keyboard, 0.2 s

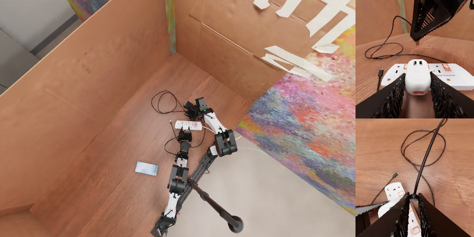R 72 1213 389, -58 79 21, 50 14 86, 15. L 65 1269 293, 6 23 97, 100 1 -6, 44. Camera 1314, 1 96 28, 100 -1 0

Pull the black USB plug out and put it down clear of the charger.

R> f7 w25 k7 e10 l6 x15 L> x18
